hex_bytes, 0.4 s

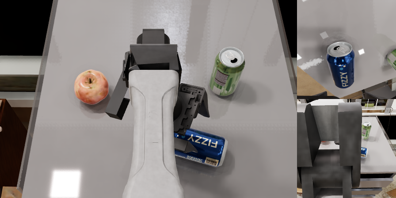R 99 645 304, 31 95 7, 36 -18 92, 73. Camera 756, 0 86 50, 100 0 0

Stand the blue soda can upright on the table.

80480C80D7FD7F67F0046
